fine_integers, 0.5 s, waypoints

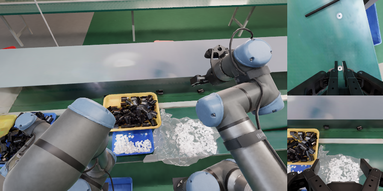R 372 -304 413, 49 2 -87, 3 -100 -1, 88. L 274 467 45, 2 -1 -100, -95 32 -2, 12. Camera -89 -11 908, 64 -3 -77, -6 -100 -1
37245,-30420,41265,-30222,-434,-7913,8758,27399,46744,4523,-18209,25434,-302,1179

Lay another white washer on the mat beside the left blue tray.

37247,-30423,41270,-30223,-433,-7915,8760,23102,50820,2245,-20150,24122,-6,1130
